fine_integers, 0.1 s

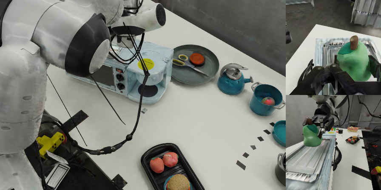R 533 373 271, -21 83 -52, 96 27 4, 52. Camera 29 -393 982, 45 44 -78, 70 -72 0
53325,37272,27125,-13187,-17883,-7908,5216

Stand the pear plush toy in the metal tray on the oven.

54617,37497,24919,-13442,-17286,-7824,1246
